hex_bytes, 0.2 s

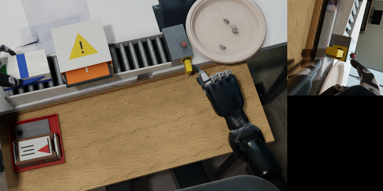R 134 1082 420, -54 39 75, -31 -92 26, 48, tips -16 77 179, -17 142 189, -23 86 125, -40 84 125, -57 84 117. L -306 1009 408, 60 78 18, -28 -1 96, 63, tips 21 83 170, 21 164 175, 26 105 118, 46 107 114, 62 108 107. Camera 1121, 0 95 32, 100 0 0

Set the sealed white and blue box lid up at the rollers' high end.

8008008008008008007EF8008008008008008008008008008008008008008008008017FF8097EC80A8011697FD7B67FC7F68527EF800800800800800800800800800
